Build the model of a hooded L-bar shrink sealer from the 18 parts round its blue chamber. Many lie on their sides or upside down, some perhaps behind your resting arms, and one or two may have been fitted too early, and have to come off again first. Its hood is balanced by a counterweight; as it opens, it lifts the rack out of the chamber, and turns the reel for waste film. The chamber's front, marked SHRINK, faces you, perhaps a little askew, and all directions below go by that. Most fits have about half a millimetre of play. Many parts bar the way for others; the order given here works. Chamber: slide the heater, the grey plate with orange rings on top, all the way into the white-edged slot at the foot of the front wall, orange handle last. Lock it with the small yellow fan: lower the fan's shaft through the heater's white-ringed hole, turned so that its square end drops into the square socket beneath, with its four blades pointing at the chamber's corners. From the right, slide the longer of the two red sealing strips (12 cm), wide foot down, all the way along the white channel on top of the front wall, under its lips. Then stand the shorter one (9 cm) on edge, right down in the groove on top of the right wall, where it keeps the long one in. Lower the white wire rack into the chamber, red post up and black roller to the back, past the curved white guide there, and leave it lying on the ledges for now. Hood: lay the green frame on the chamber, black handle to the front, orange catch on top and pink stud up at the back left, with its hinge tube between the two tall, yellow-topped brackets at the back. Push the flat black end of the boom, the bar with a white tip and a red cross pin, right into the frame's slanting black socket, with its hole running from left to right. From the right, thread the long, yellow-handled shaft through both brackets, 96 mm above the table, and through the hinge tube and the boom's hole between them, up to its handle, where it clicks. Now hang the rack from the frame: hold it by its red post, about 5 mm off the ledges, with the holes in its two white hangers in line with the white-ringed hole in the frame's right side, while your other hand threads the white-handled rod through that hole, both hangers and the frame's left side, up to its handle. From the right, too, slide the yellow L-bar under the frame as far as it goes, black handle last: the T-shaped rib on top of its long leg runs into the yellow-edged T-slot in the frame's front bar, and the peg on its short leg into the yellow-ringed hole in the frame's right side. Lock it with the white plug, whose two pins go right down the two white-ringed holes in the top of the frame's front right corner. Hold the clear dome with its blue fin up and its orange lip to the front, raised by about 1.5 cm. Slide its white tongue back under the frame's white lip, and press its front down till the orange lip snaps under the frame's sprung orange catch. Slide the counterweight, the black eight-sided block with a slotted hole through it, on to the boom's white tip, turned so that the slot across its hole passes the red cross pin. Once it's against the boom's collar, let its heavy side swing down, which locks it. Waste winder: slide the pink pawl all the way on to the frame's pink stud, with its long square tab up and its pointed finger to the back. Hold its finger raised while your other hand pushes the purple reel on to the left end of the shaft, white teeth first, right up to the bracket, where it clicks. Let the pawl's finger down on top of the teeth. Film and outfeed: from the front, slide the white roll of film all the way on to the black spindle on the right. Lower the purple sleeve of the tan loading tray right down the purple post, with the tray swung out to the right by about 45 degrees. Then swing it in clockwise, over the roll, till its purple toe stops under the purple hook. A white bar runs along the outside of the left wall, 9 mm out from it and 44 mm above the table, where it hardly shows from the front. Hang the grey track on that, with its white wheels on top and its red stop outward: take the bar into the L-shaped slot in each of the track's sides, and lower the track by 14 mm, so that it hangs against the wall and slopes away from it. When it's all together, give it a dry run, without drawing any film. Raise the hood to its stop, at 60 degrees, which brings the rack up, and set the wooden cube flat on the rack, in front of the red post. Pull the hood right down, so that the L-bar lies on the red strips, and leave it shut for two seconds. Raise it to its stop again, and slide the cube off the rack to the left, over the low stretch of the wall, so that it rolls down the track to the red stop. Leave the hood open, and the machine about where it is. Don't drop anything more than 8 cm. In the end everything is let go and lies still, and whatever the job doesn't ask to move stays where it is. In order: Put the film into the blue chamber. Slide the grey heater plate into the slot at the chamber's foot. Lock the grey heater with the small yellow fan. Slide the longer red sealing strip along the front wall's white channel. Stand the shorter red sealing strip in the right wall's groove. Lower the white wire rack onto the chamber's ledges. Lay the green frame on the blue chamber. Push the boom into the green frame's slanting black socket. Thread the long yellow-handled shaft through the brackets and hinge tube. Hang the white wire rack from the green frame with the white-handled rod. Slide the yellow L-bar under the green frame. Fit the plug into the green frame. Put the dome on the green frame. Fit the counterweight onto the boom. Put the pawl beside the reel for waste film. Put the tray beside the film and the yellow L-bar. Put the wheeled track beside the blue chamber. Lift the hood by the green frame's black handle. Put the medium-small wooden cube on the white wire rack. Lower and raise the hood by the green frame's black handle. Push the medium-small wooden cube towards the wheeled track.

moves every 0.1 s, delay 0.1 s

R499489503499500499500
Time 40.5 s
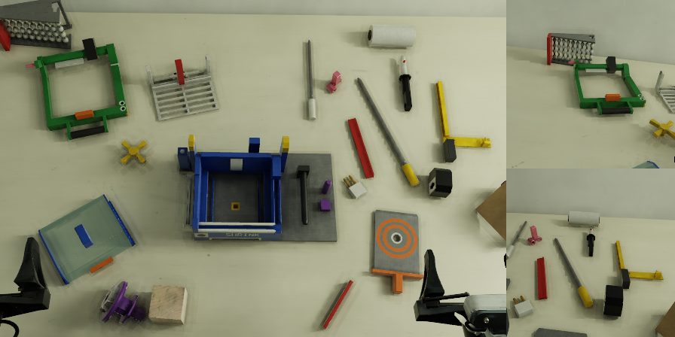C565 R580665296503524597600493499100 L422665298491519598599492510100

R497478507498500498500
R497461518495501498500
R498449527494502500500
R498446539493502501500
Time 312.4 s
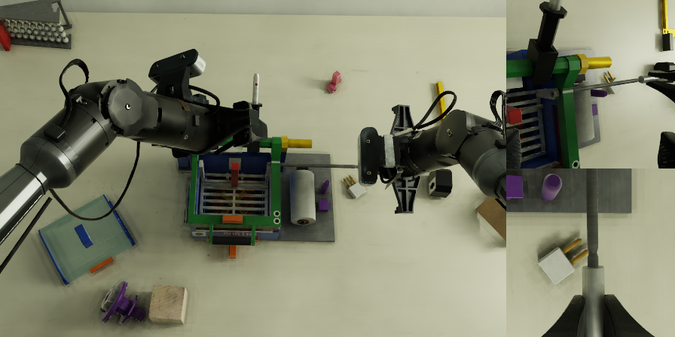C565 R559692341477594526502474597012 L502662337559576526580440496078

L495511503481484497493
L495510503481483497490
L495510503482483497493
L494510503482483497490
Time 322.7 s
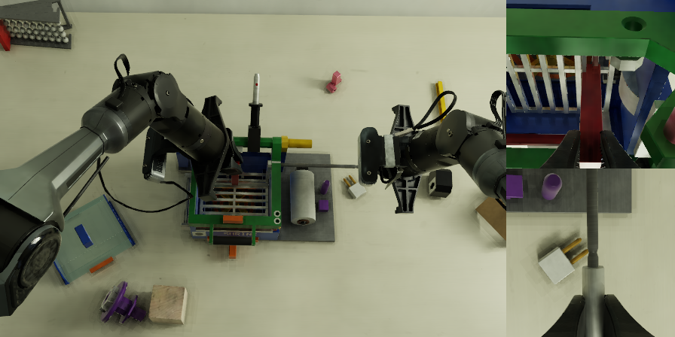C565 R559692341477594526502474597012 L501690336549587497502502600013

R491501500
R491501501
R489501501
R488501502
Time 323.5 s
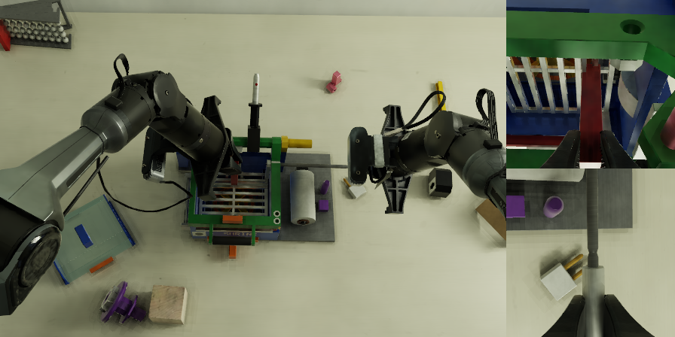C565 R555692341478594526503474597012 L501690337549587497501503600013

R489502502
R488502501
R488502501
R488502502
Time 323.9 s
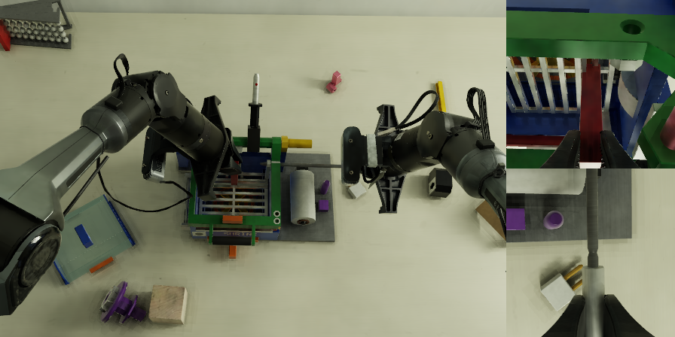C565 R553691341478594526503474597012 L501690337549587497501503600013

R488503502
R489503502
R489503501
R488503501
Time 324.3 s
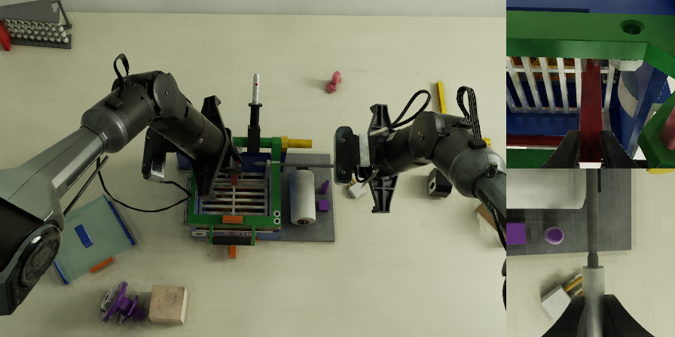C565 R550691341478594526503474597012 L501690337549587497501503600013

R489503502
R488503502
R488503501
R489503501
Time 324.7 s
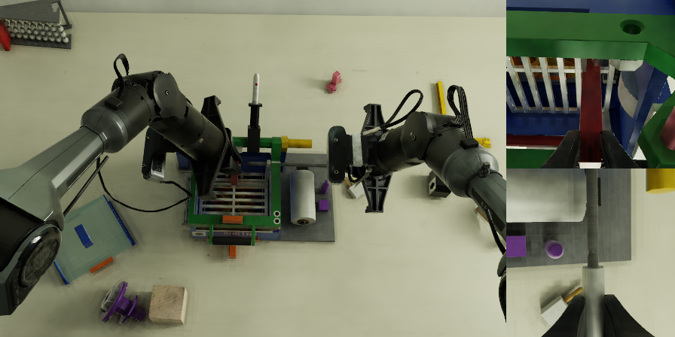C565 R548691341478594526503474597012 L501690337549587497501503600013

R489503501500499501500
R488503502
R488503502
R487503501
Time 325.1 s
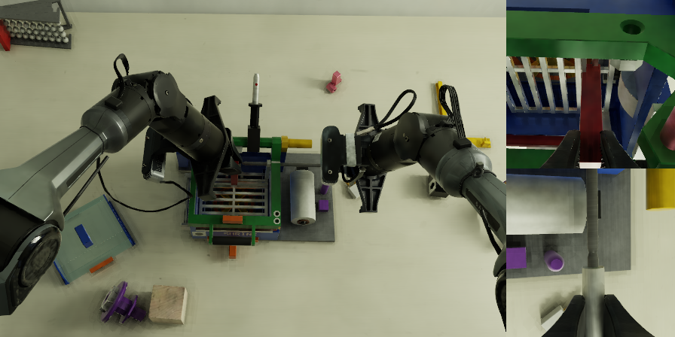C565 R545691341478594526502474597012 L501690337549587497501503600013

R487502501
R488502501
R488502501
R487502501
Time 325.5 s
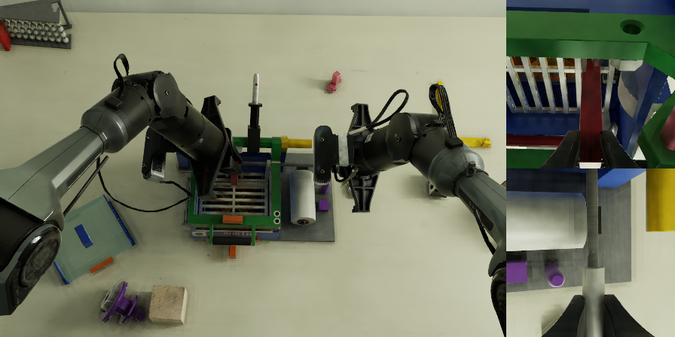C565 R543692341478594526503474597012 L501690337549587497501503600013

R488502501
R487502501
R487502501
R488502501
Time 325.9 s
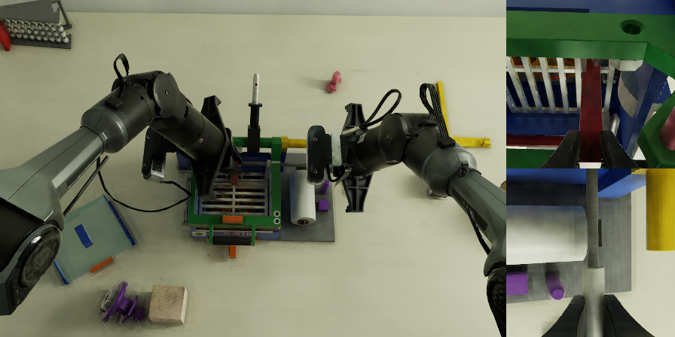C565 R540692341478594526503474597012 L501690337549587497501503600013

R487502501
R487502501
R487502501
R487502501
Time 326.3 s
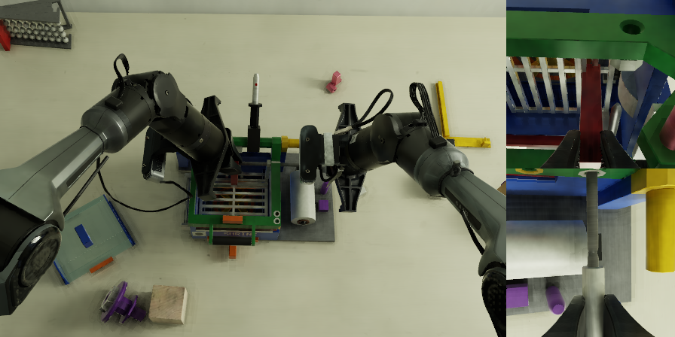C565 R538692341478594526503474597012 L501690337549587497501503600013

R487502501
R488502501
R487502501
R486502501
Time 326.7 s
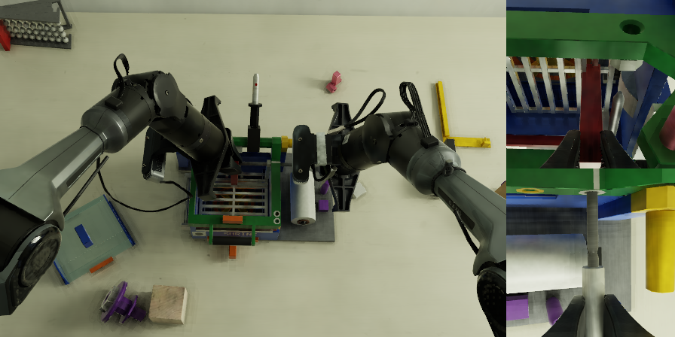C565 R535692341478594526502474597012 L501690337549587497501503600013

R487502501
R487502500
R487502500
R487502501
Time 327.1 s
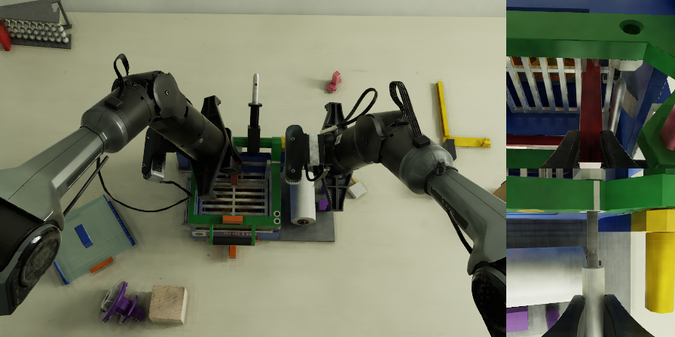C565 R533692341478594526502474597012 L501690337549587497501503600013

R487502501
R487502500
R488502500
R488502500
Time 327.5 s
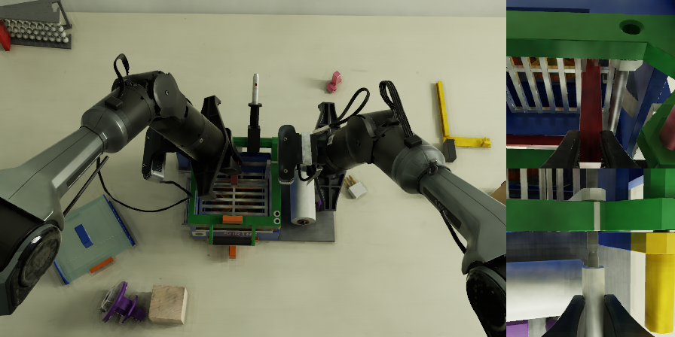C565 R530692341478594526502474597012 L501690337549587497501503600013

R487502500
R487502500
R486502500499500501500
R484502500
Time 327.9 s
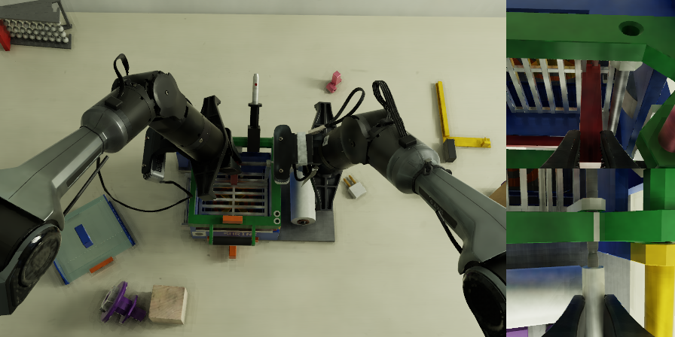C565 R530692342479594526502474597012 L500690337549587497501503600013

R484502499
R500500500500500500500
hold
hold
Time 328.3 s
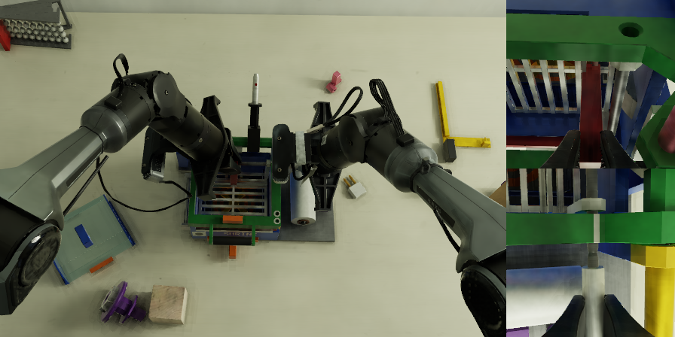C565 R529692342480595525502475597012 L500690337549587497501503600013

hold
R497500500
R496500500
R494499501
R492499501499501501500
R490499501
R489499501500500502500
R489501501
R489503500
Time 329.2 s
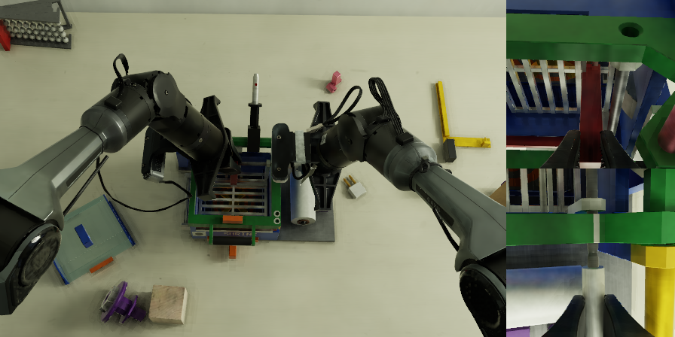C565 R529692342480595525502475597012 L500690337549587497501503600013

R489502498
R489500496
R489498496
R489496495
R491496498
R492496501
R491498500
R491500499
R491500499
R491499500
R491499500
R491499499
R491499499
R492499500
R494500500
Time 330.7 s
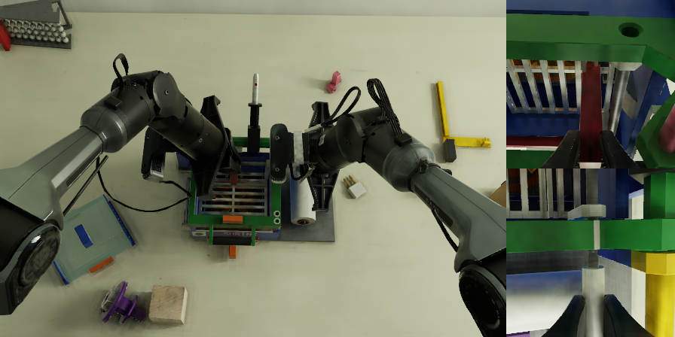C565 R527692341478594525502474597012 L500690337549587497501503600013

R498500500
hold
R503499500
R500500500
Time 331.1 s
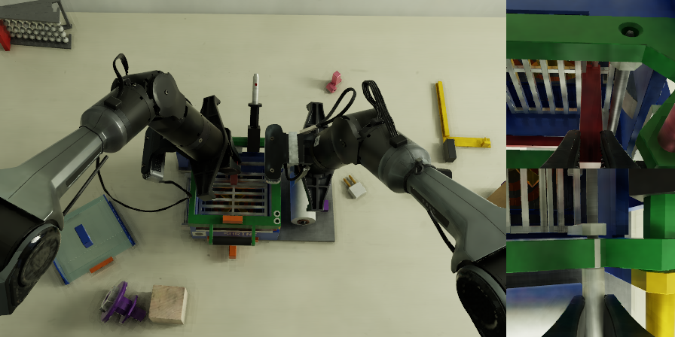C565 R526692341478594526502474597012 L500690337549587497501503600013

R497501500
R496502500
R497502500
R497501500
R497501500
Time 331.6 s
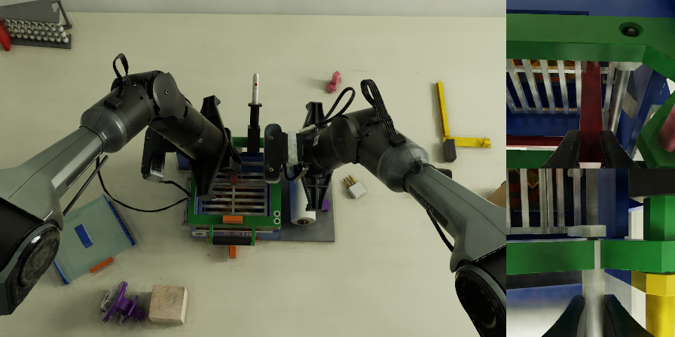C565 R526692341478594525502475597012 L500690337549587497501503600013

R498502500
R498501500
R500500500
hold
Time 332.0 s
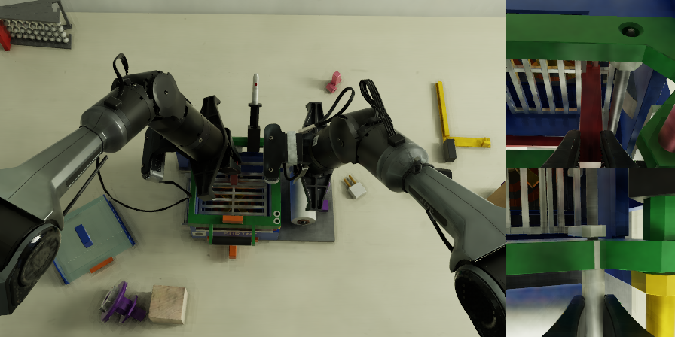C565 R526692341478594525502475597012 L500690337549587497501503600013

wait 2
R500500500500500500515
R500500500500500500515
R502501500500500500509
R507502502
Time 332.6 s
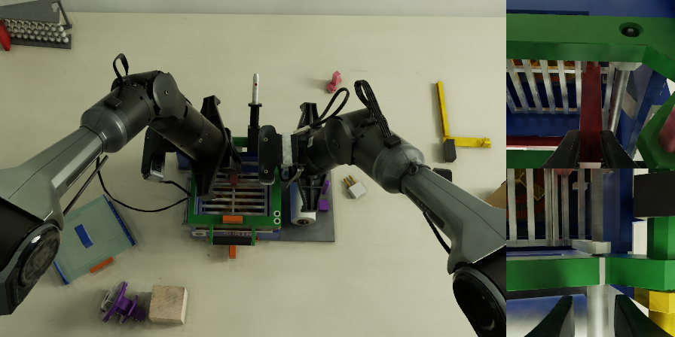C565 R523691341477594525501475597025 L500690337549587497501503600013

R508502502
R508502502
R506502502
R504502501
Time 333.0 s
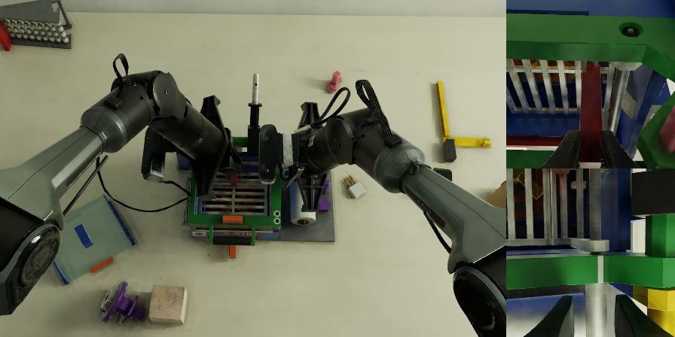C565 R524691341477594525502475597025 L500690337549587497501503600013

R503502500
R502502499
hold
hold
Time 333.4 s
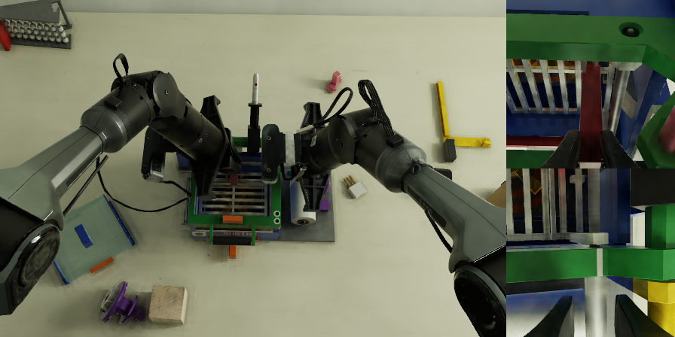C565 R525692341478594525503475597025 L500690337549587497501503600013

hold
L500500500500500500514
L500500500500500500509
L500500499500500500506
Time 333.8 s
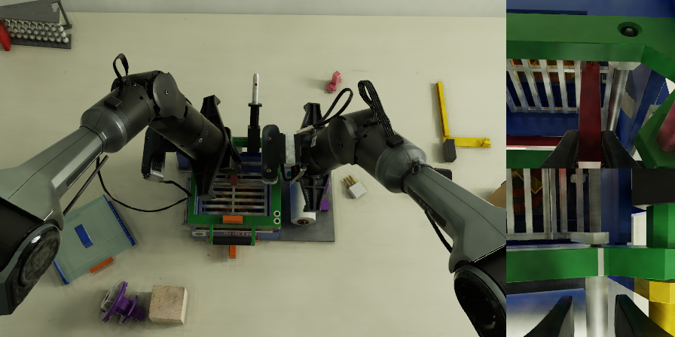C565 R525692341478594525502475597025 L501690338549587499500501600023

L499501495
L499501495
L499501496
L499501496
L499501497
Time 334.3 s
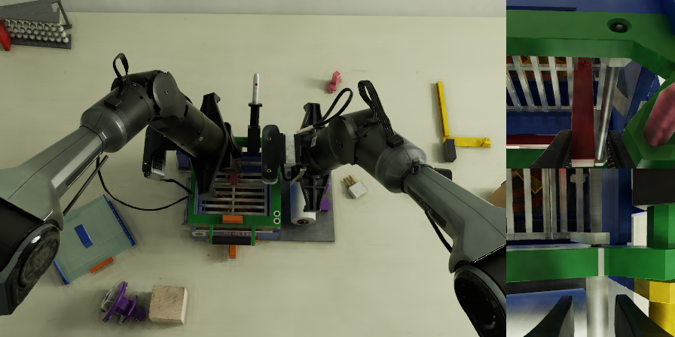C565 R525692341478594525502475597025 L501690338549587499500501600022

L500501497
L500501497
L499501498
L499501498
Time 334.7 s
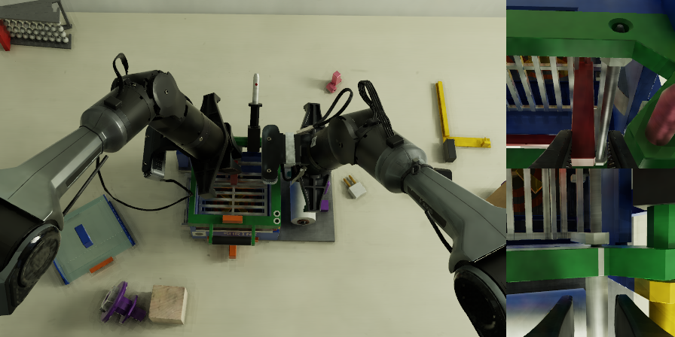C565 R525692341478594525502475597025 L500690337549587499501501600022

hold
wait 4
R502494499 L497494501
R504488497 L493488501
R510476496499502500500 L488478499502502501500
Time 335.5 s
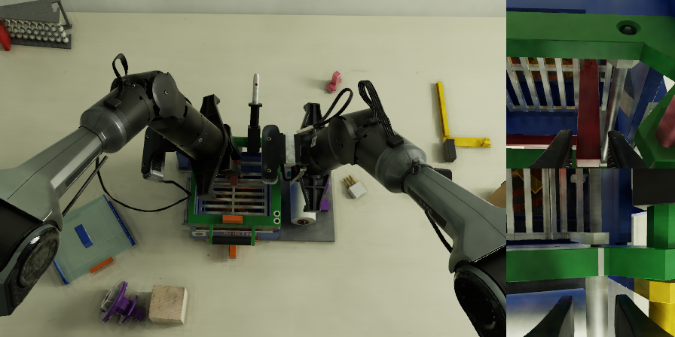C565 R525691341477594525502474597025 L500689336549587497502502600022

R516466494499504500500 L483469500503503501500
R524469501498510501500 L486472497508507503500
R528475510498516502500 L492479493512512505500
R532485516498522503500 L497488490515516507500
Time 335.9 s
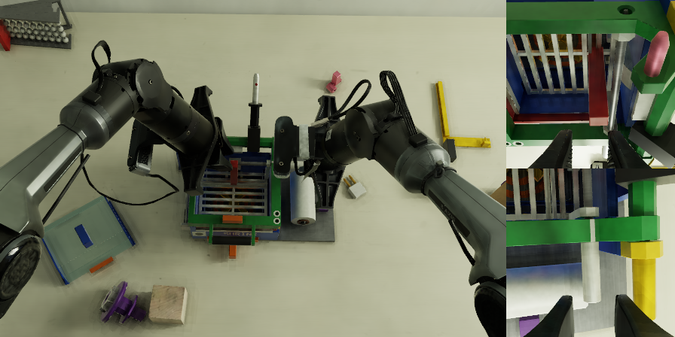C565 R532683341479594526510476597025 L496679335548587500507496600022

R535490518498525504500 L499494487516518507500
R536493519498526504500 L501496487517519507500
R536493519498526504500 L501495489519519507500
R537493519499525504500 L502494490519519507500
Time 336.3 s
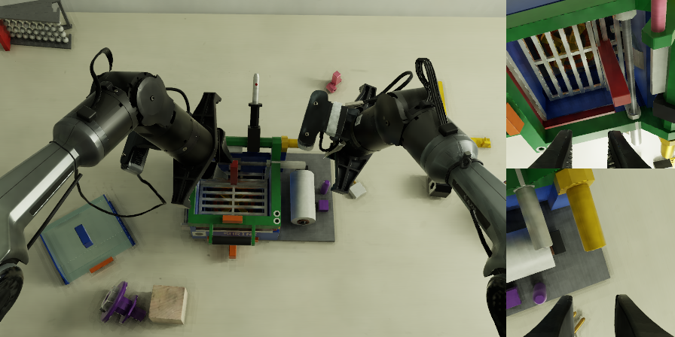C565 R545682347484594530540479589025 L496677329542590505531481593022

R538496517498525505500 L501493491519519507500
R539499515498526505500 L501492491519519506500
R539500515497526505500 L501492492519520506500
R538502514497526505505 L501492492519520506500
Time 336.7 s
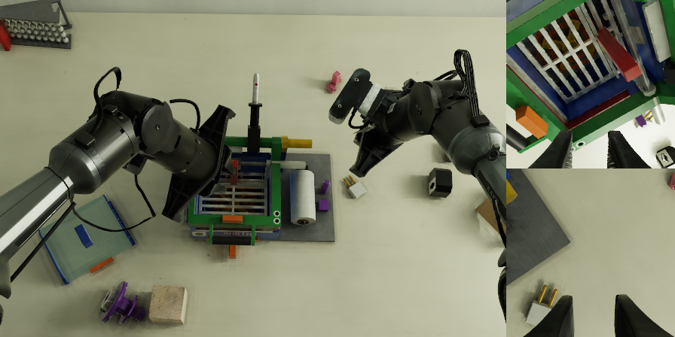C565 R557681351488594532562482577025 L496675325540591511549469581022

R539504514497526504505 L501492492519520506500
R540506511497526504500 L501491492519520506504
R541507510497526504500 L502491492519520506500
R542509509497526505500 L502491492519520506511
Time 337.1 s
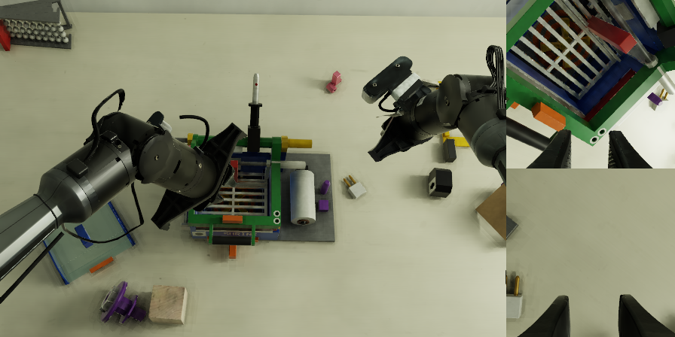C565 R570684353493595531581488557030 L496672320538591519567459562025

R542509508497526505500 L502491492519520506509
R542510507497526504505 L502490493519520506513
R541511506497526504505 L502489493519520506509
R541512504497525504500 L502489493519520505513
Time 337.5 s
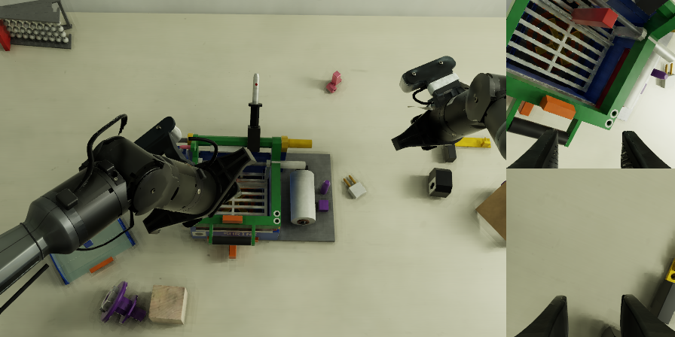C565 R583688354497596528595493532034 L497669316538589526580454538042

R542513503497525504500 L502489492520520505509
R543513502497526504500 L503489492520520505512
R543513500497526504500 L503489492520520505509
R529508501498518503500 L504488492520520505513
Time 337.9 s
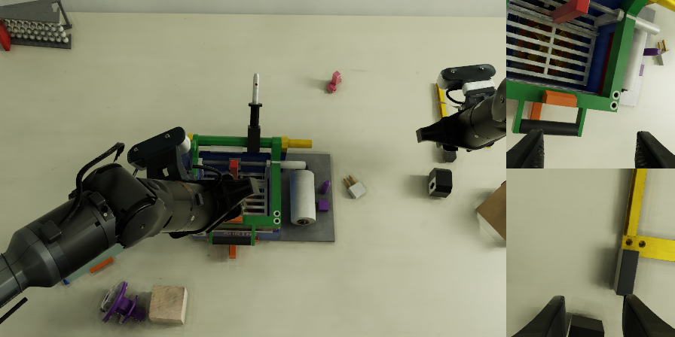C565 R597693353501597524600498504034 L497667312540585533588454511058

R515503502500510502500 L504488491519520505509
R505500503500503501500 L504488491519520504512
R502499503 L504488491520520504509
R502499503 L504488490520520504513
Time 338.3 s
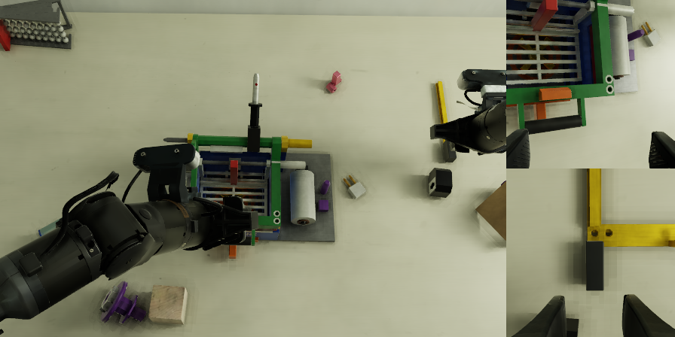C565 R600694352501597524600500497034 L497663307544580540590460481077

R501499503 L505487490520520504509
R501499502 L505488491519519503512
L505489492517517503509
L505490494515515502505
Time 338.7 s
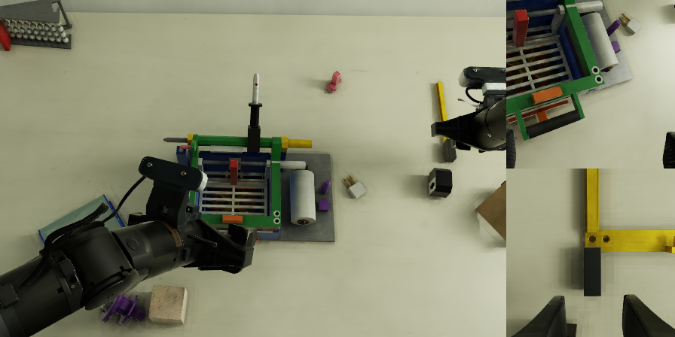C565 R601693353501597524600499497034 L497661304549576543586468459091

L504492497511510501500
L504492498510509501508
L504492497510509501508
L505492495511510501505
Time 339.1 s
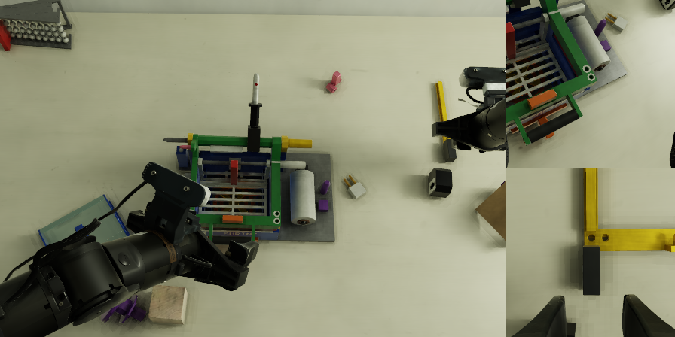C565 R601693353501597524600500496034 L497660301552573544581474448098

L505492495511510501500
L505493498509508500500
L504493500507505499500
L504494502505503499500
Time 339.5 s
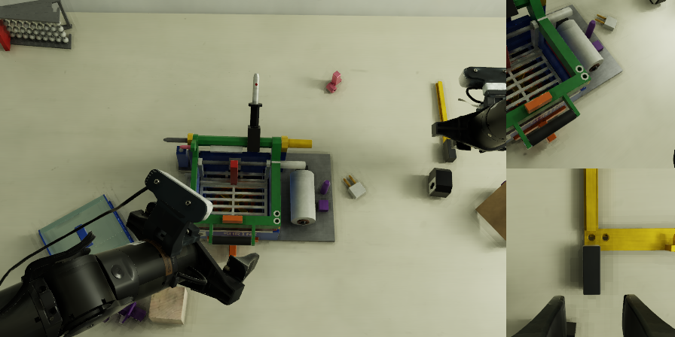C565 R601693353501597524600500496034 L497659300554571545577479440099

L505495502503502499500
L505495502503501499500
L505495502503501499500
L504496503
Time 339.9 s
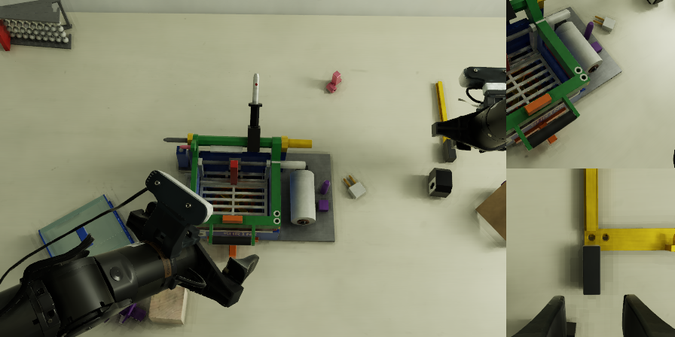C565 R601693353501597524600500496034 L498658300555570546577480439099

L503497503
L502498502
L501499501
hold
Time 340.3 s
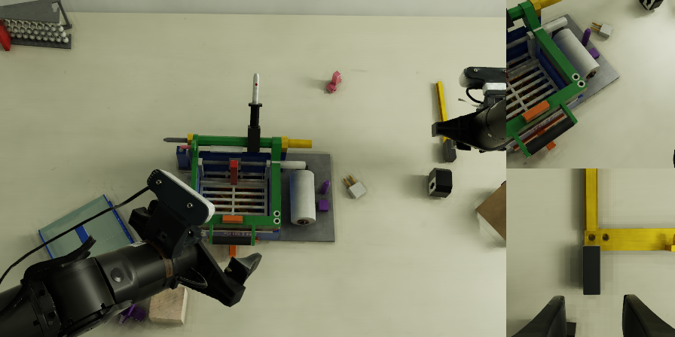C565 R601693353501597524600500496034 L499657300556569547576480438099

hold
R499508502
R499516504
R499525507501501500500
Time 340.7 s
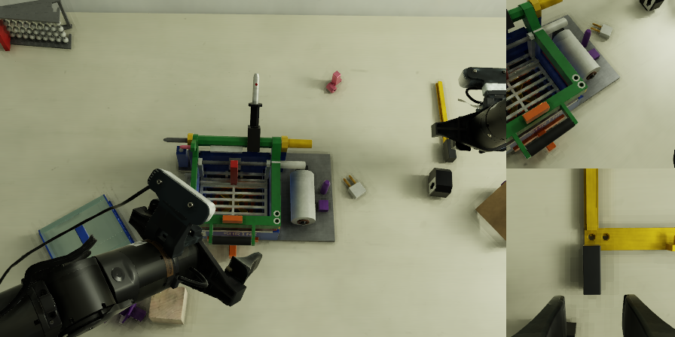C565 R601695353501597523600500496034 L499657300556569547576480438099

R498531510
R497530509
R497526507
R497520505
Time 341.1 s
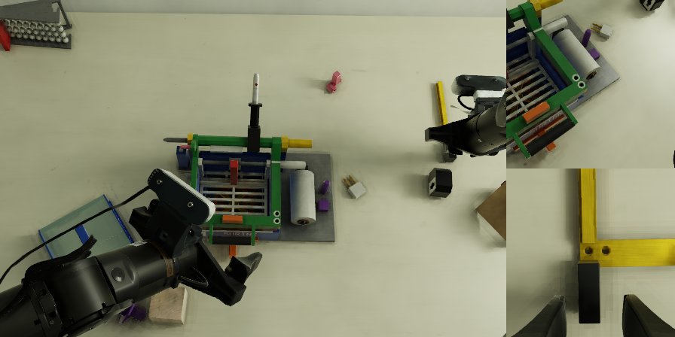C565 R601704356501597523600500495034 L499657300556569547576480439099

R497516505
R497511503501499500487
R496507501501499500487
R496503501501499500494
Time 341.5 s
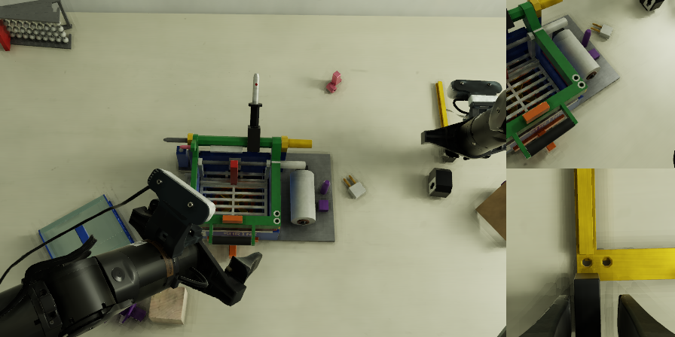C565 R601708357501597523600500495022 L499657300556569547576480439099

R497502500
R497502500
R497502500
R497502500501499499490
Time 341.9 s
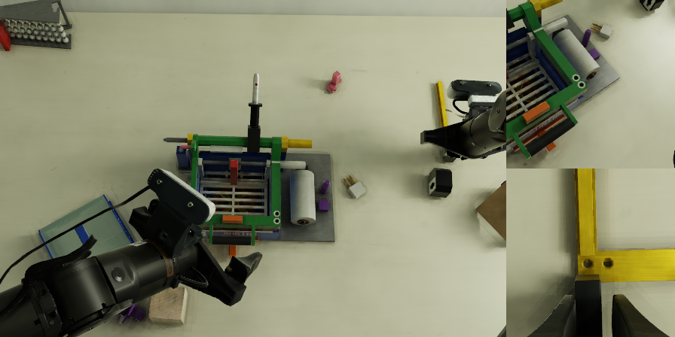C565 R601708357501597524600500495020 L499657300556569547576480439099

R497501500500499499490
R498500500500499500494
hold
hold
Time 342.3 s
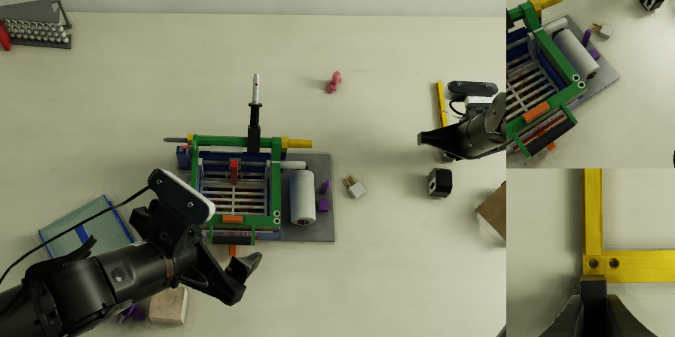C565 R600708357501597524600500496014 L499657300556569547576480439099

hold
R501500500500500500486
R501500500500500500486
R501500500500500500487
hold
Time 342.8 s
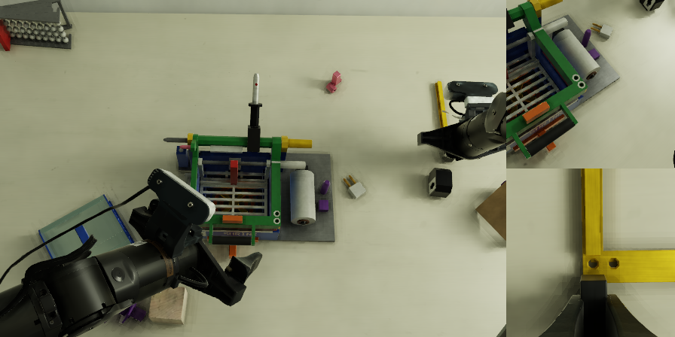C565 R600708356501597524600500496014 L499657300556569547576480439099

hold
R500490500
R500480499
R499468499
R500457501
R501465503
R502478503
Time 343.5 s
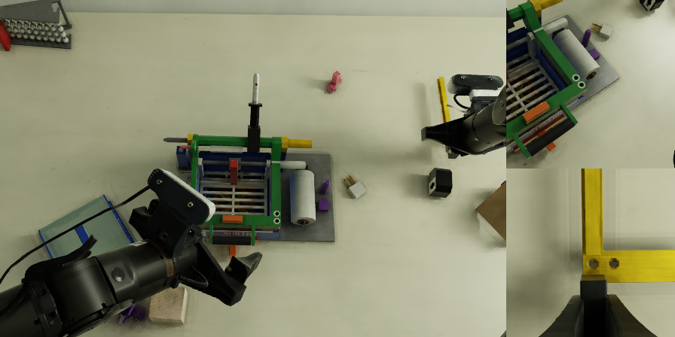C565 R600700356500597523600501497014 L499657300556569547576480439099

R502489502
R502492501
R502492502
R502492502
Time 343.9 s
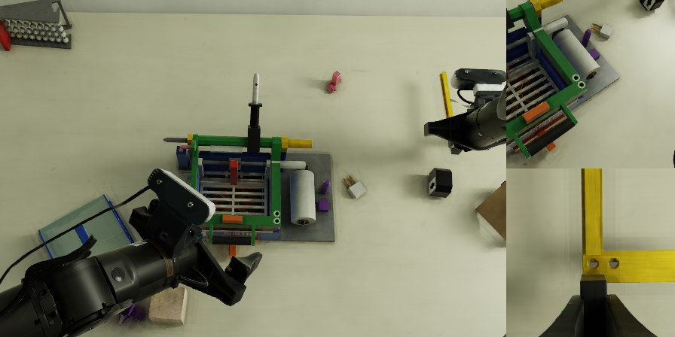C565 R600699356500597523600501497014 L499657300556569547576480439099

R502493502
R501494502
R500497501
hold
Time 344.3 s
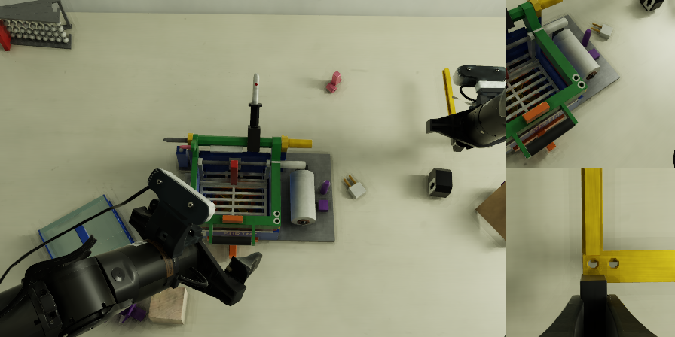C565 R600697357501597524600500496014 L499657300556569547576480439099

hold
hold
R496493498501496499490
R493485496503493498490
R487473491504486497490
